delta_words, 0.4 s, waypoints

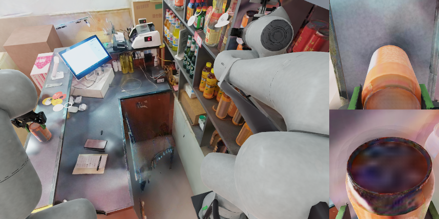R 330 323 716, 20 38 90, 98 1 -22, 83. L -660 750 552, 0 100 -1, 97 0 26, 65. Camera 1144, 0 74 67, 100 0 0

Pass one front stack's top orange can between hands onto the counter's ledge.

R right 3 up 1 near 2 cw 1 close 38 L right 1 down 2 tipaway 0 open 22
